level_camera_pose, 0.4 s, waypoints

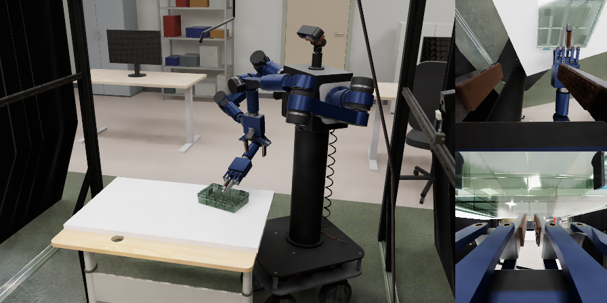R -8 816 1759, -48 40 -78, 85 0 -52, 12. L 119 644 1729, 8 99 12, -84 0 54, 75. Camera 882, 0 34 94, 100 0 0
R498704690452540422585500448012 L530661682508599512416500554075

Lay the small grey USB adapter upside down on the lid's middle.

R498704690452540422585500448027
